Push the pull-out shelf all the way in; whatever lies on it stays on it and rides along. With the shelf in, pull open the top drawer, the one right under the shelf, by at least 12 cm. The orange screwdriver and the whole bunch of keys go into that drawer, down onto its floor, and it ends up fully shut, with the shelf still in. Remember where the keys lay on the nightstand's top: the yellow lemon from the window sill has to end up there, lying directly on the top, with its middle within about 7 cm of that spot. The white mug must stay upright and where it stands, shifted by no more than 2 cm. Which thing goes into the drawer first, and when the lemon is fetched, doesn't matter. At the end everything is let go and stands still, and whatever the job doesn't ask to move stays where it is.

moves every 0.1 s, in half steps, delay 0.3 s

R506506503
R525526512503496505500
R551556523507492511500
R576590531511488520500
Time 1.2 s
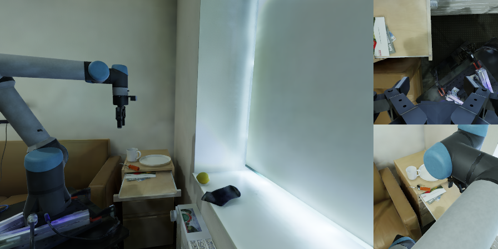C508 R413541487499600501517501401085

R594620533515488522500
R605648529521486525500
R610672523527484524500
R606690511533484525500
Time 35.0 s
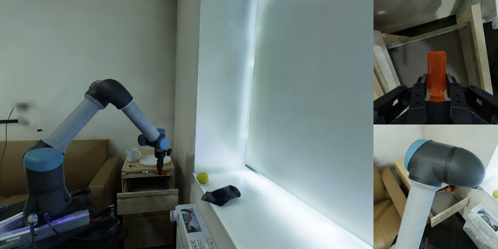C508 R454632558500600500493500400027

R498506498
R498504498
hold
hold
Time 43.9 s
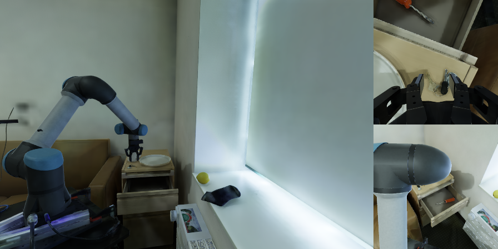C508 R399618586500600499414499449041

R489488507
R497490504
R499490504
R501490504
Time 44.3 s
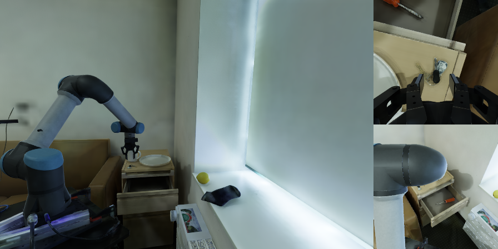C508 R393615588500600499409500458041

R499492504
R500494502
R500496502
hold
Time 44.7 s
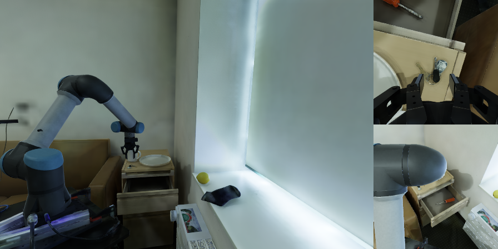C508 R393615588500600499409500458041

hold
hold
hold
R500510500500500500495
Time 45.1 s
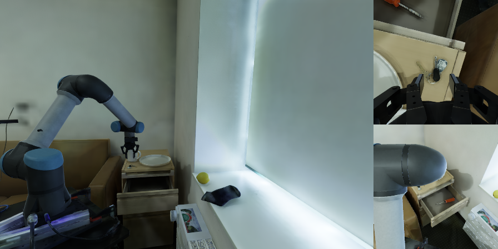C508 R392614589500600500409500458041

R500522502500500500495
R498532502500500500491
R498536500
R496538499500498502492
R496540499
R496542497498498502494
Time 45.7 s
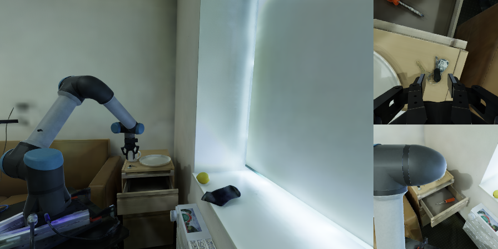C508 R393617589500600500409501458034

R499542496
R499542496
R498540498
R497538495
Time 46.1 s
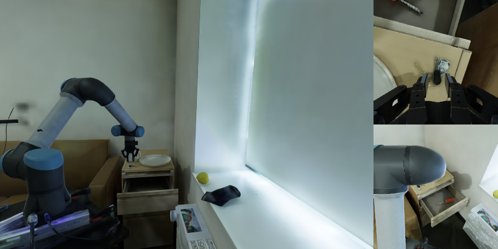C508 R392621590500600501410500457028

R497534495
R497528495
R497522495
R497516495
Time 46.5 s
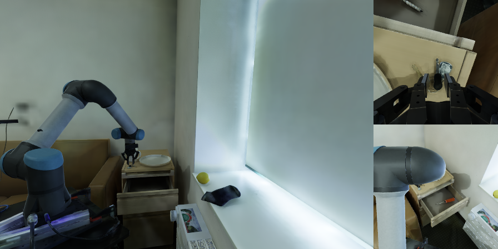C508 R392627590500600500410500457026

R497514495
R497512495
R497512495
R497512494498500500474
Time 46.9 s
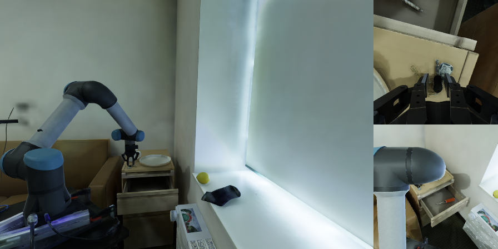C508 R392629590500600500410500457026

R497512494500500500474
R499508496500500500475
R498504498500500502491
R499504494
R499504494
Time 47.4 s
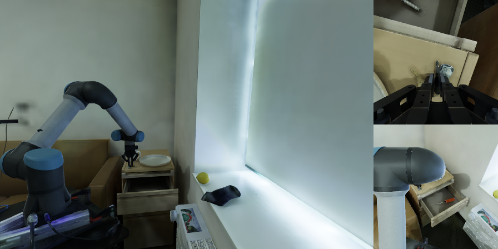C508 R392629590501600501410501457005

hold
hold
hold
hold
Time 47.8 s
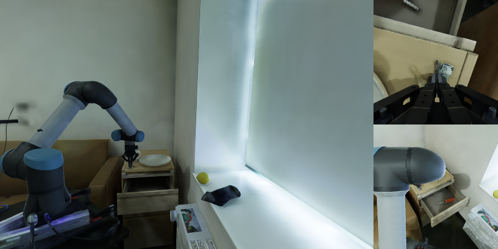C508 R392630590500600500410500457001

hold
R500490498
R500478498
R502470500
R502466502
R502466502
R501464504
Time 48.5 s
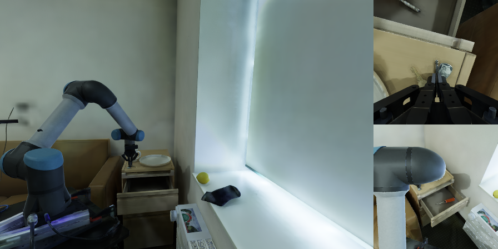C508 R392628589499600500410499457001

R501464504
R503462506
R503462506
R503462506
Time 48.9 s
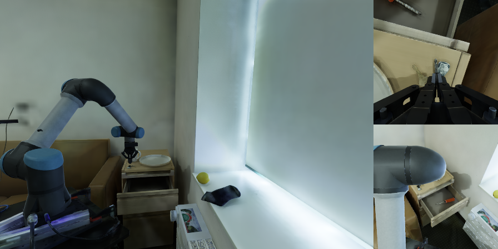C508 R392623588499600499410499457001

R501462506
R503460506
R503470506
R503482506
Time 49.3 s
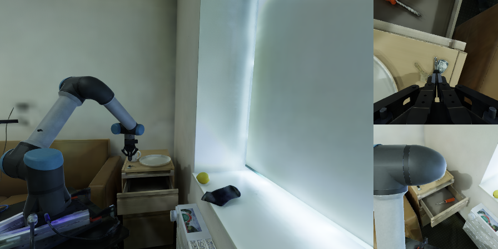C508 R392618588499600499410499457001

R501492506
R501492506
R501494504
R501496504
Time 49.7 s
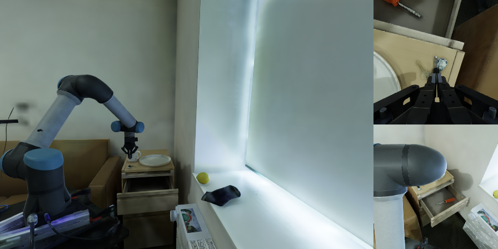C508 R392614589499600499410499457001

hold
hold
hold
hold
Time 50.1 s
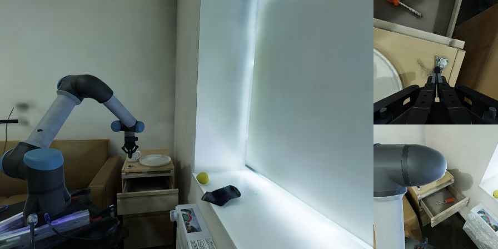C508 R392613589499600500410499457001

R498512498500498500514
R498522498500498500507
R497532495500498500514
R497536495
R497530495498498500507
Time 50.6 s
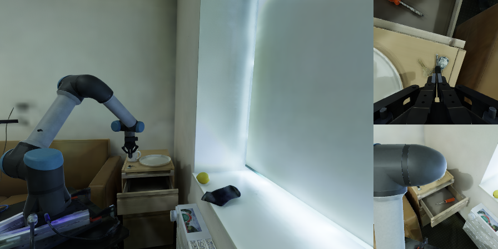C508 R392614589500600500410500457007

R497528495498498500507
R495528493498498500507
R495530493498498500506
R495530493
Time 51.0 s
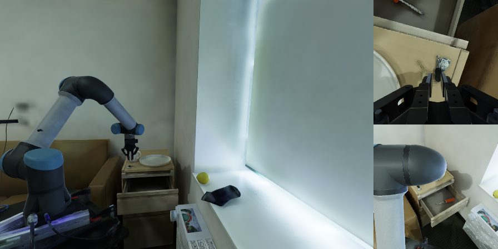C508 R392618589500600501410500456015

R495528493
R495528493
R495526493
R495526493
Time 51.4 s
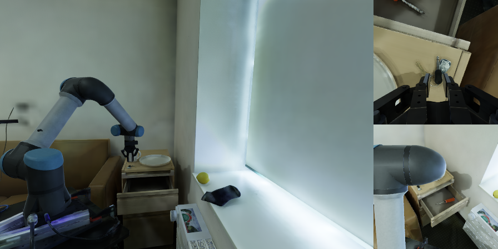C508 R392621589501600501410501455022

R495524493
R495522493
R497522494
R497522494
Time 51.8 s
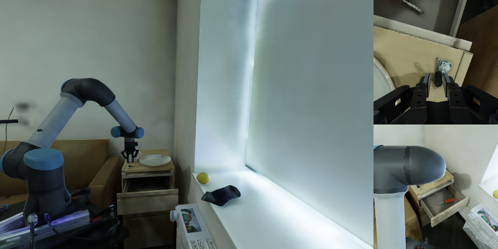C508 R392623589501600501410501455022

R495520493
R495518493
R495518493
R497518494
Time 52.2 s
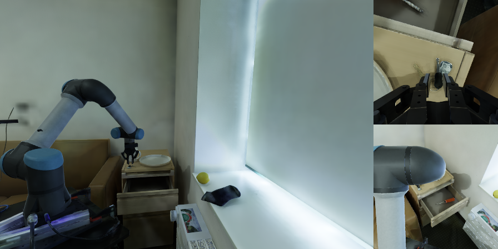C508 R392625589501600501411501455022

R497518494
R497518494
R497518494
R497518494
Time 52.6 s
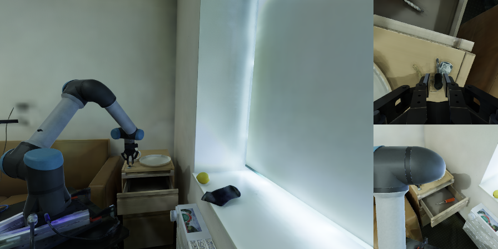C508 R392626589501600501411501455022

R497518494
R497518494
R497516494
R497516494
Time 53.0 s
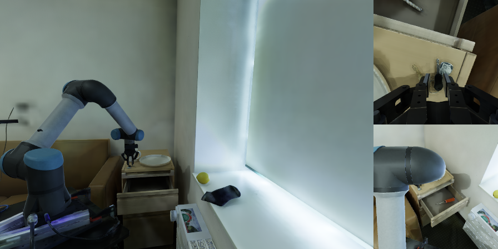C508 R392627589501600501411501455022

R497516494
R497516494
R497514494
R497512494
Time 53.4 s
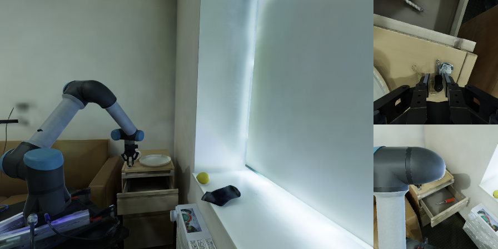C508 R392628589501600501411501455022

R497512494
R497508495
R496506497
R498502498
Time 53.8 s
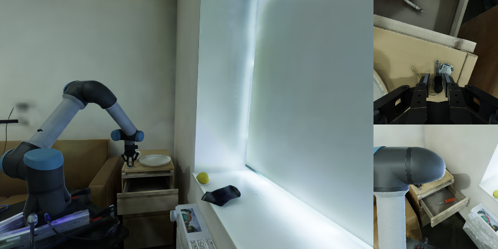C508 R392629589500600501411501455022

hold
hold
hold
hold
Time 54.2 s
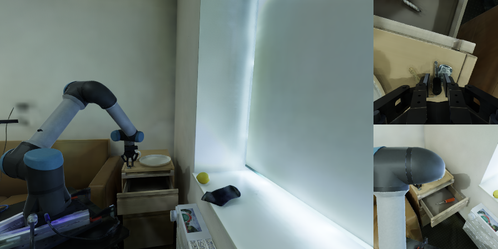C508 R392630589500600500411500455022

R500500500
R500502500
hold
hold
hold
hold
R500502500
R500504500
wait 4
R500500500500500500478
R500500500500500500478
R500500500500500500479
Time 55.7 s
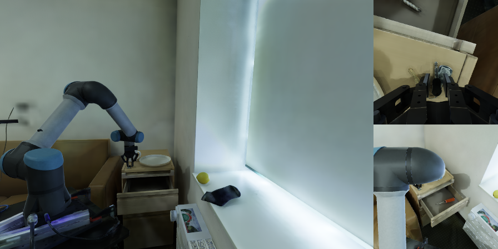C508 R392631589500600500411500455022

R500500500500500500486
R500500500500500502486
R500500500500500500486
hold
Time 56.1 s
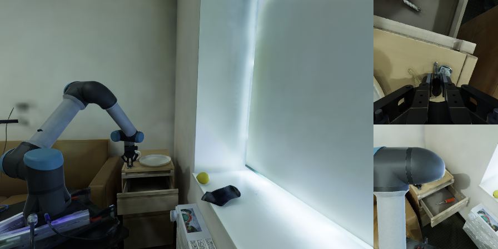C508 R392631589500600500411500455014

hold
hold
hold
R500490500
R500478500
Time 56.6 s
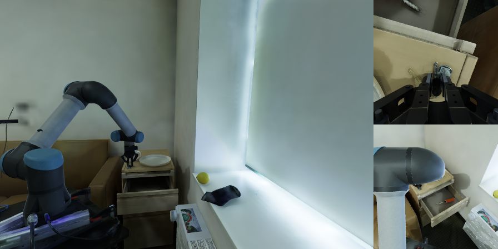C508 R392630589500600500411500455014

R500468500
R502462502
R501460504
R503458506
R503458506
R503456506
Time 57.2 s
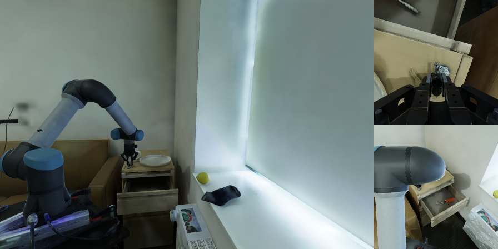C508 R391627588500600499411500455014

R503456506
R503454506
R503454506
R503454506
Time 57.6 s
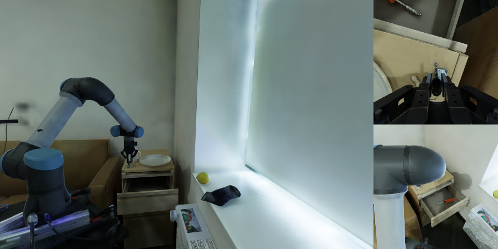C508 R391622588500600499411499455014

R503466506
R503478506
R503486506
R503488506
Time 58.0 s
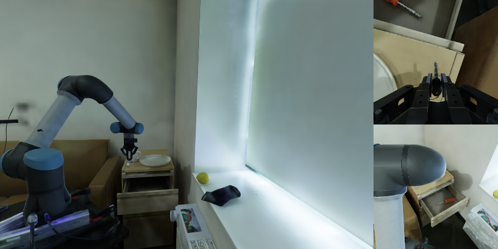C508 R391616588500600499411499455014

R503490505
R502494502
R502496502
hold
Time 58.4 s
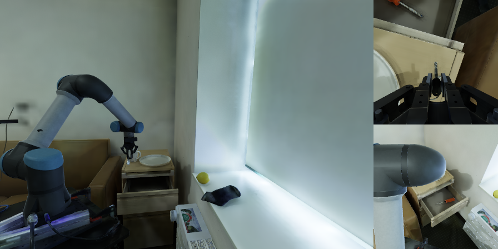C508 R391614588500600500411500455014

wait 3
R500500498500498502490
R505500495500494502490
R510500487500488500490
R517502480500480500490
R520502471500474500490
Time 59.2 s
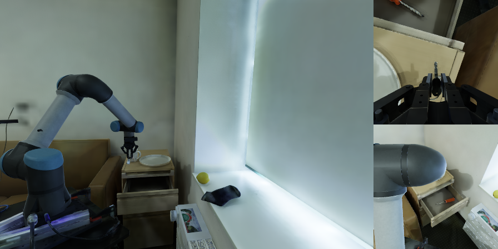C508 R392614588500600500411500454014

R525502465500468500490
R526500459500464500490
R528500455500460500490
R529502450498456500490
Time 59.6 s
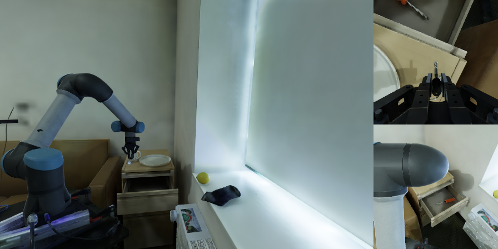C508 R395614585500600500418500443014

R531502448500454500490
R532502444500452500490
R530502444500450500490
R526504441498448500490
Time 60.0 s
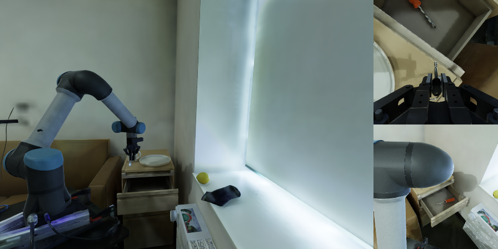C508 R399613579500600500432500427014

R526504441500448500490
R524502441500450500490
R522502442500452500490
R518502444498454500490
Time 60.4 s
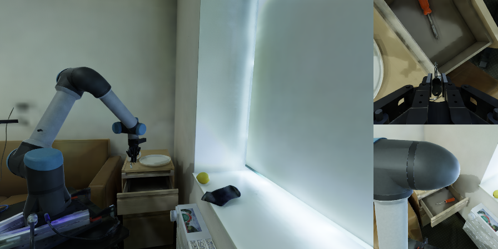C508 R405614568500600500462500408014

R518504446500458500490
R515504452500460498490
R512504457500464500490
R507504463498470500490
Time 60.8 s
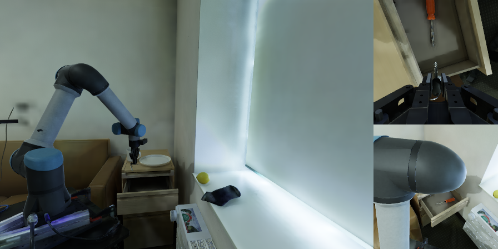C508 R410614558500600500491500400014

R507504467500476500490
R504504474500482500490
R502502482500488500490
R499502492
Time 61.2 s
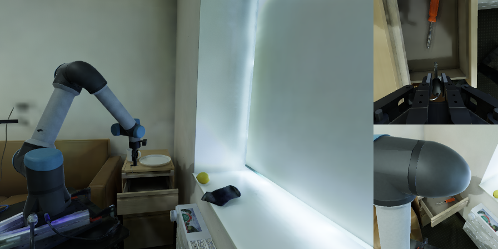C508 R412614552500600500511500401014

R499502496
R499504496
R499504496
R499504496
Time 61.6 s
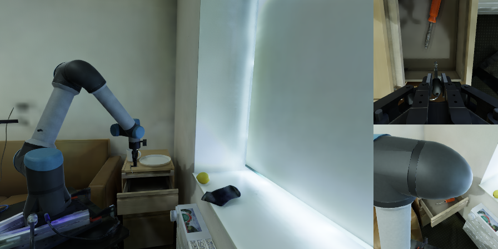C508 R413614549500600500519500402014

R498502498
hold
R502520502
R505570509
R509636511
R505688507
R497702495
R490682486
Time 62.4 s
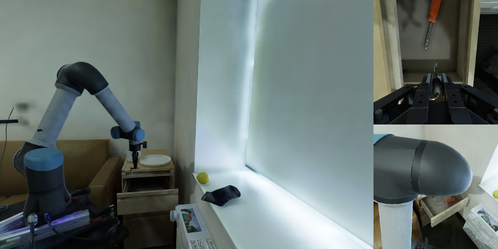C508 R413621549500600500519500402014

R488626484
R491562489
R497518495
R498504498
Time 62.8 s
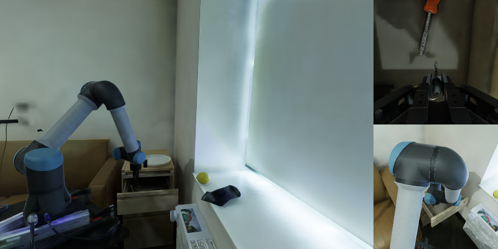C508 R413654549500600500519500402014

R498504498
R498504498
hold
R500512500
R500524500
R500532500
R500530500
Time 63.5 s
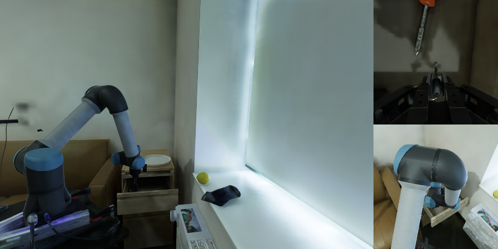C508 R412659548500600500519500402014

R502530502
R502530502
R502530502
R502528502
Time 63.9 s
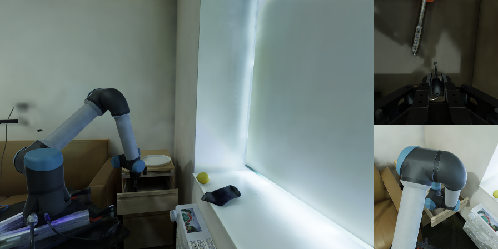C508 R412664547500600500519500402014

R503520505
R503516505
R502516502
R502518502
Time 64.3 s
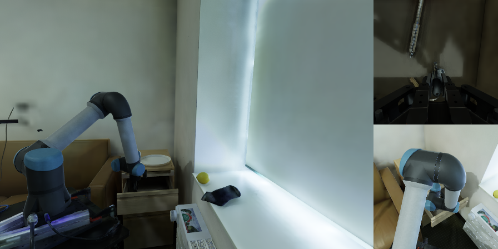C508 R412669547500600500519500402014

R502516502
R503508505500500500531
R502502502500500500531
R502500502500500500531
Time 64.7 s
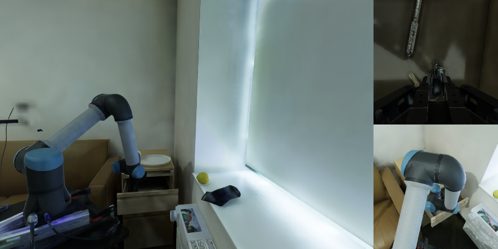C508 R412672547500600500519500402014

R502500502500500500521
R504498503500500500508
R502498502
hold
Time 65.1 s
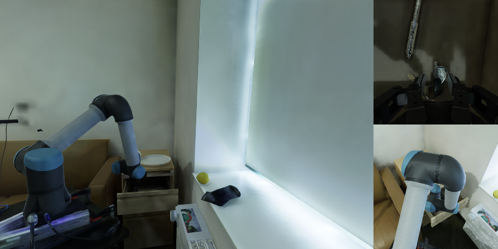C508 R412673547500600500519500402041

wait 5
R502488502
R502480502
R500472502
R498472500
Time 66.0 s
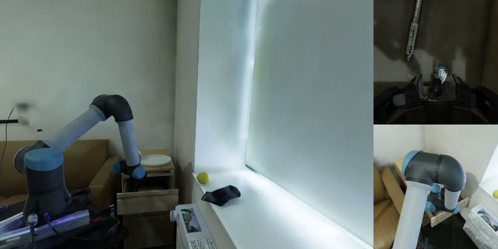C508 R412673548500600499519500402045

R498470498
R498472498
R498482498
R498492498
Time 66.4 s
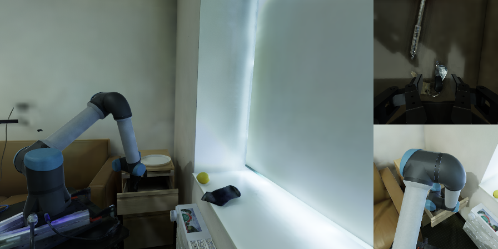C508 R413668548500600500519500402045

hold
hold
hold
hold
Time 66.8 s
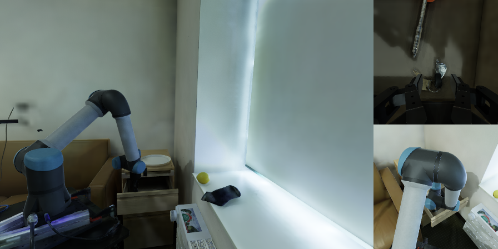C508 R413665548500600500519500402045

hold
R502468502
R503396505
R502334502
R498342498
R497416495
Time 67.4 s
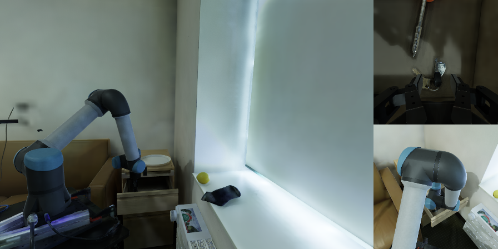C508 R412664548499600499519500402045

R498478498
hold
hold
hold
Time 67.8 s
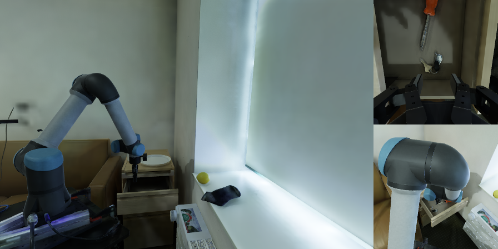C508 R412639548500600500519500402045

R509504493502500500500
R532510470506498503500
R565516438511496508500
R589520409515494510500
R600520391521494511500
R597516380523492507500
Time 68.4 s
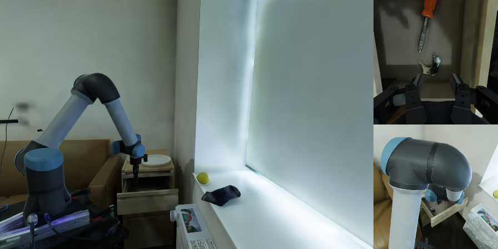C508 R414640546499600501519501402045

R589510379526492504500
R574504391524494499500
R555500413520496499500
R534498444512498498500
